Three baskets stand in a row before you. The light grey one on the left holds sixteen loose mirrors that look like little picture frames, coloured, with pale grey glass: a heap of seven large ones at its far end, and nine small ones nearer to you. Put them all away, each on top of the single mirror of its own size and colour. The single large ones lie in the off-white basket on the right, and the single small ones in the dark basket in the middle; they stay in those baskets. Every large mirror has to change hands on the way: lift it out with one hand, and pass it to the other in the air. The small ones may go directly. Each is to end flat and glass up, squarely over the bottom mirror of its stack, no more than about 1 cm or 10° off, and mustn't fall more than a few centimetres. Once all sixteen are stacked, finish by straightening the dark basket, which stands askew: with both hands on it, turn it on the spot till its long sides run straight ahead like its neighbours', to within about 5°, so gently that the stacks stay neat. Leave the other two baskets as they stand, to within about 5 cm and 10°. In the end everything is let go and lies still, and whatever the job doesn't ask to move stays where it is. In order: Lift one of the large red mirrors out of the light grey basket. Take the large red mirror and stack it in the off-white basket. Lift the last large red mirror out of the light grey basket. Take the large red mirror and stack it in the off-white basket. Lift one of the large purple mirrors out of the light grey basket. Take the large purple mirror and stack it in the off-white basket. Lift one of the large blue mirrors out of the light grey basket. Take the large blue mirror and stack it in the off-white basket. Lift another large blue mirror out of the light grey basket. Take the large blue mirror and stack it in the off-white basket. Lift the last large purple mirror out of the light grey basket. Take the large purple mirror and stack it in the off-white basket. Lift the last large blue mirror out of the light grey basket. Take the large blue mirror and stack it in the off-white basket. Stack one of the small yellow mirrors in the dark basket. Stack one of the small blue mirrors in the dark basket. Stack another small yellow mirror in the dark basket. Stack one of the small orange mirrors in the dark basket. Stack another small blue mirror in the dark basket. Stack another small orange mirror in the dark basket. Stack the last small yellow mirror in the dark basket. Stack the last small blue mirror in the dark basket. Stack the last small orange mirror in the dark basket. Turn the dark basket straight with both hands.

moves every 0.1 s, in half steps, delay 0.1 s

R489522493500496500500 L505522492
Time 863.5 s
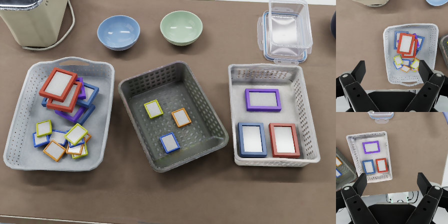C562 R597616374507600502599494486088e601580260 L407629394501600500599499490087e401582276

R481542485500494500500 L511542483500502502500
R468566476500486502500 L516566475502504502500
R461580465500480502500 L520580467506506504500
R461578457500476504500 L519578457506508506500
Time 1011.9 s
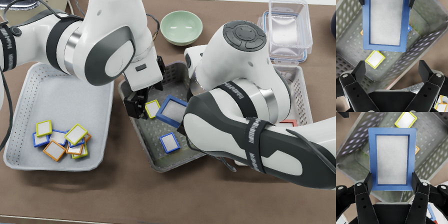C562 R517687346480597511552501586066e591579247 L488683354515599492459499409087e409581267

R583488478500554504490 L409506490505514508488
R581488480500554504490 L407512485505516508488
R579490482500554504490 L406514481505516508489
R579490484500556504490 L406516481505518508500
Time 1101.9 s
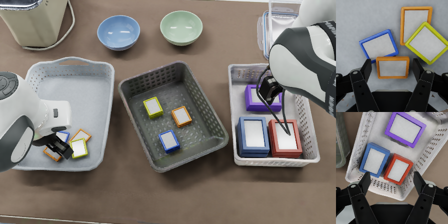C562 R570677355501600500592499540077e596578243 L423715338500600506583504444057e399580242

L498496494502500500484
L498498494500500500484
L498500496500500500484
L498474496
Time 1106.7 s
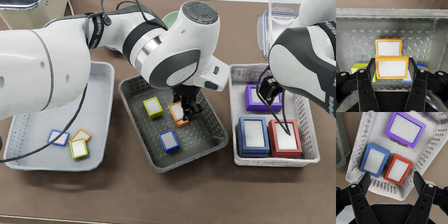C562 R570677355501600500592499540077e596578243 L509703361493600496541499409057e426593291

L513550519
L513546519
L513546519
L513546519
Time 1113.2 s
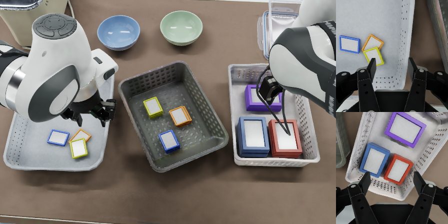C562 R570677355501600500592499540077e596578243 L449693345497600500600503503056e401580247

L439542454504462494500
L445548458504462494500
L459536463502472494500
L470534468502480494500
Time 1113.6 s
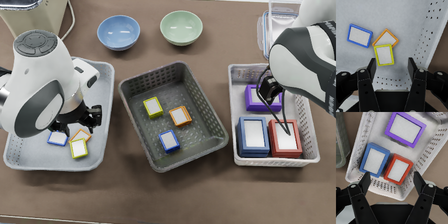C562 R570677355501600500592499540077e596578243 L441699342498600501598502519056e400580243

L480530473502484494500
L484530477502486494500
L486530477502488494500
L488528479500490496500
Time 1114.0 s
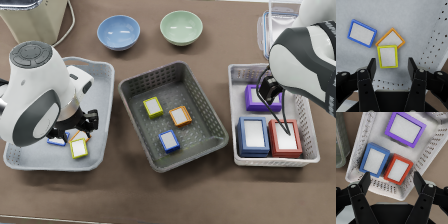C562 R570677355501600500592499540077e596578243 L440703341498600502597501524056e400580243

L489528481500490496500
L491528483500490496500
L491530485500490496500
L491530485498492496500
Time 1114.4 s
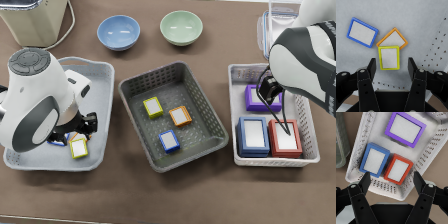C562 R570677355501600500592499540077e596578243 L439705340499600503597500526056e401580243

L493526484498492496500
L493520484498494496500
L495516484498494496500
L495512484498494498500
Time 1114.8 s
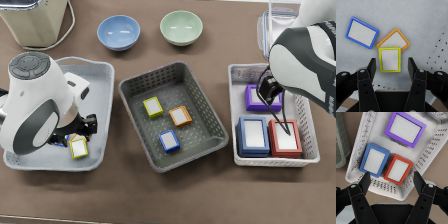C562 R570677355501600500592499540077e596578243 L439707340499600503596500527056e401580244

L495512484498494498500
L495512486498494498500
L493510488
L495506492
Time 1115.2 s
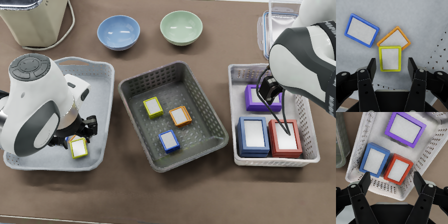C562 R570677355501600500592499540077e596578243 L439708339499600502596500529056e402580243

L496500494
L500498498
L500496500
L500494500
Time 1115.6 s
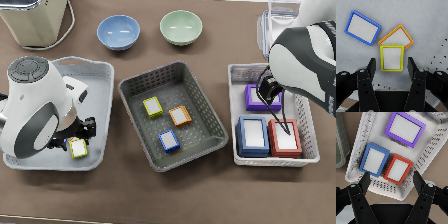C562 R570677355501600500592499540077e596578243 L438709338500600502595500530056e402580243

L500494500
L500496500
L500496500
L500496500
L500496498
L500496498
L500496498
hold
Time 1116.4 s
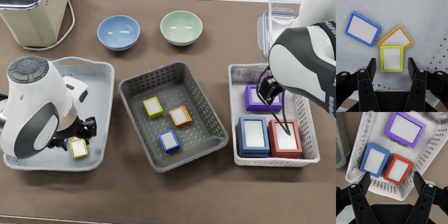C562 R570677355501600500592499540077e596578243 L438708339500600502596500529056e402580243

hold
L498500496
L498502496
L498502496
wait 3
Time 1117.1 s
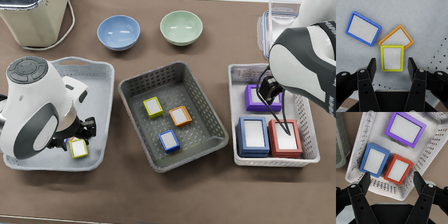C562 R570677355501600500592499540077e596578243 L438709338500600502596500529056e402580243

hold
L500506500
L500514500
L500520500
L502524502
L504526506500500498500
L507530510
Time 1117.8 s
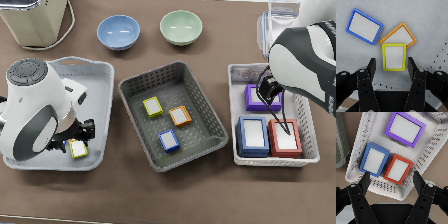C562 R570677355501600500592499540077e596578243 L437710337499600502596500530056e402580243

L507528510
L507526512
L509522511
L509520513
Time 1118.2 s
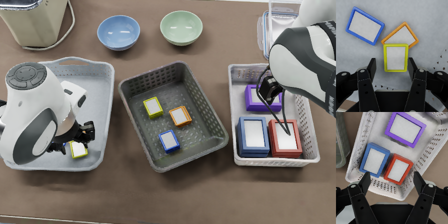C562 R570677355501600500592499540077e596578243 L437711337500600502596500530056e402580243

L511520513
L511520513
L509518511
L507514508
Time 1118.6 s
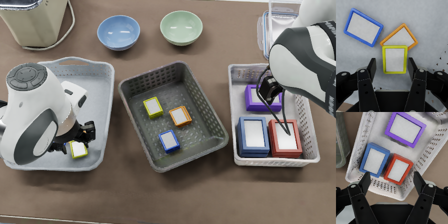C562 R570677355501600500592499540077e596578243 L437713337500600503596499530056e402580245

L507506508
L504500506
L502494506
L500494502
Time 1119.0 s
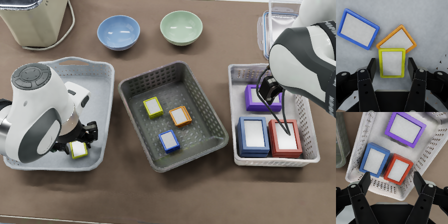C562 R570677355501600500592499540077e596578243 L439714338501600501596499529056e403579248

L498496498
L496498496
L496498496
L496498496
L496498496
L496498496
L496498496
L496498496500500500465
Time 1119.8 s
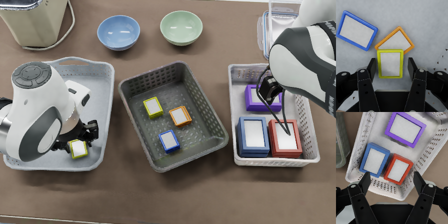C562 R570677355501600500592499540077e596578243 L439714339501600502596499529056e403579248

L496496496500500500465
L496496496500500500466
L498496496500502500480
L498496496500502500483
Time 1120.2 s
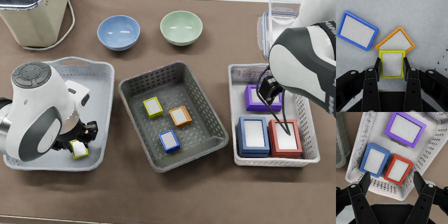C562 R570677355501600500592499540077e596578243 L439714339501600502596499529038e403579248

L498496496500500500483
L498470496500500500483
L498444498
L504404504
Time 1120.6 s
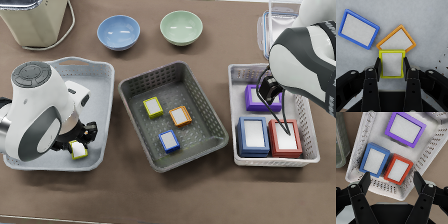C562 R570677355501600500592499540077e596578243 L438712338500600500596500529038e402580245

L511370509504496498490
L540370531504494498490
L568382547504492498490
L586426558502492498490
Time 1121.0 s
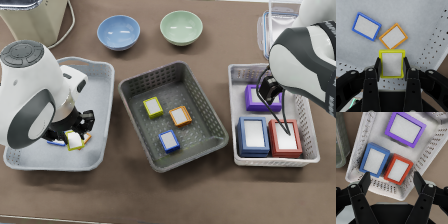C562 R570677355501600500592499540077e596578243 L441694340500600502596499529038e401581238

L599468563498490498490
L603500565494490500490
L580518554492490501490
L580524558492492501490
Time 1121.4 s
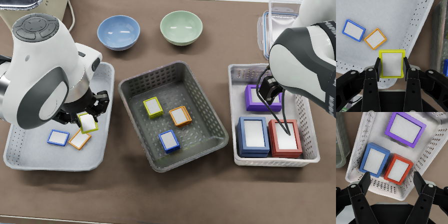C562 R570677355501600500592499540077e596578243 L453687346501600504595498531038e403580241

L581522564492492501490
L589516572496490502490
L571516561496492502490
L571516563498492504490
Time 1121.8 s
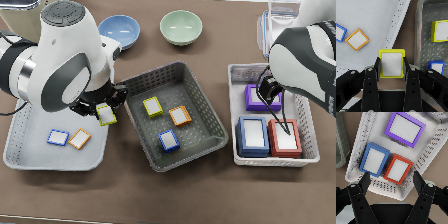C562 R570677355501600500592499540077e596578243 L463687352503600502594497533038e406580252

L573518567498492506490
L581518572498490506490
L569518561498492506490
L571530563496492504490
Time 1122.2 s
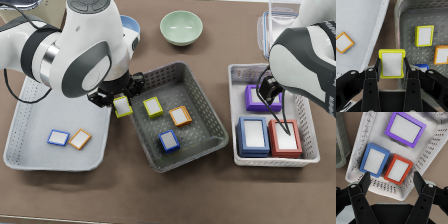C562 R570677355501600500592499540077e596578243 L473687358503600501594497535038e409580262

L575540567498492504490
L583546570498492504490
L577564563498492504490
L566576553498492504490
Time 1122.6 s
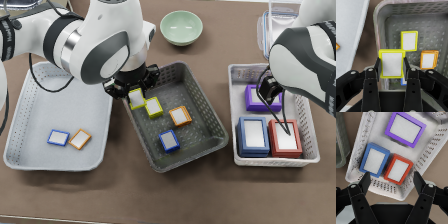C562 R570677355501600500592499540077e596578243 L481689364502600501593497537038e412582273

L549582543498492504490
L541578537500492504490
L537566535502494502490
L530558530504494502490
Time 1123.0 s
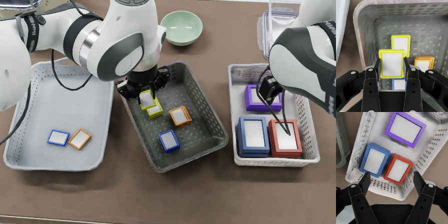C562 R570677355501600500592499540077e596578243 L485697367501600498592500538038e415585281

L526552528506496502490
L522548525506496502490
L520548523506496502490
L520548521504496502490
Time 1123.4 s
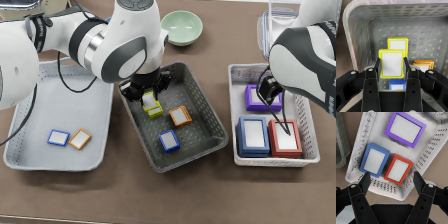C562 R570677355501600500592499540077e596578243 L486701368502600498592499538038e415586284

L517550519504496504490
L517548519506496504490
L517544519506494502490
L517538519506494502490
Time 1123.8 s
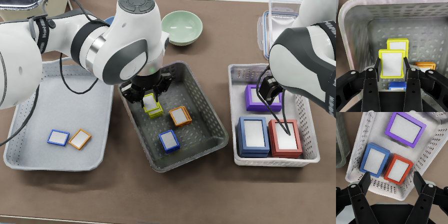C562 R570677355501600500592499540077e596578243 L486703368501600498592500538038e416587285

L515534519506496502490
L513532517506496502490
L513532517506496502490
L513530513
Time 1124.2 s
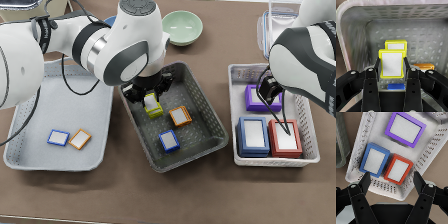C562 R570677355501600500592499540077e596578243 L487704369501600499592499539038e416588287

L509524509
L505512508
L503500508
L500490506
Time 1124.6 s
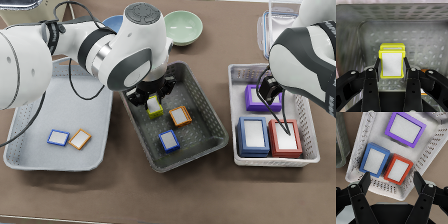C562 R570677355501600500592499540077e596578243 L488709370501600500592499540038e417589289

L500488504
L500492500
L498496496
L496498494
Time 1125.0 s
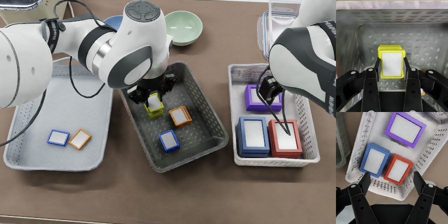C562 R570677355501600500592499540077e596578243 L489707371502600501592498540038e417589289

L496498494
L496498494
L496498494
L496498494
L498498496
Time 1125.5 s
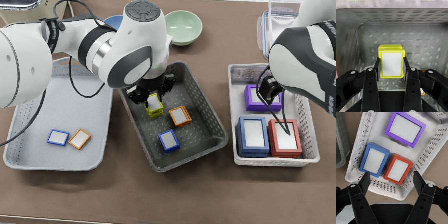C562 R570677355501600500592499540077e596578243 L488708371501600500592499540038e417589289

L498498498
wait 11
L500510500
L502520502
L502518502
L504518502
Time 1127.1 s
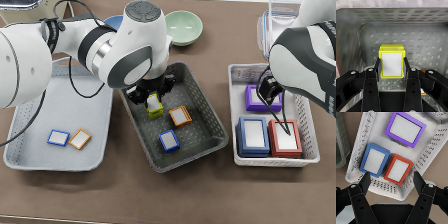C562 R570677355501600500592499540077e596578243 L488708370500600500592500540038e417589289

L506514504500500500514
L506512506500500500513
L508512505500500498513
L508512505500498498507
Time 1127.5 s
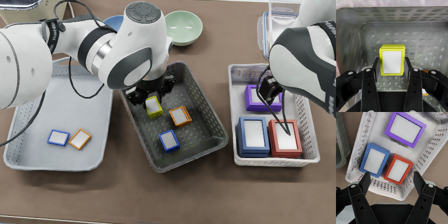C562 R570677355501600500592499540077e596578243 L487708370500600500592500539051e417589289

L508512505
L508512505
L508510505
L507506508
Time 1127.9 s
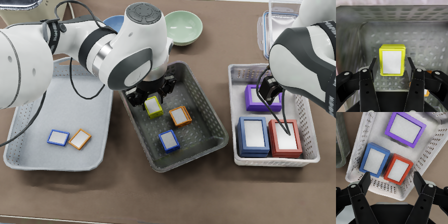C562 R570677355501600500592499540077e596578243 L488709370500600500592500540051e418589289

L504476506
L500448504
L478412496500484500500
L450384479498470500500
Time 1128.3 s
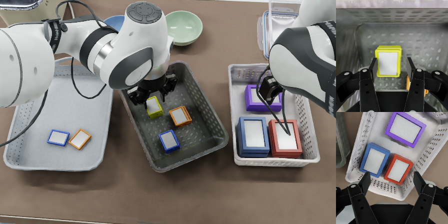C562 R570677355501600500592499540077e596578243 L489707372501600501591499541051e417589288

L423390463498464500505
L404408451498462500505
L393434439498464498505
L389462432496464498500
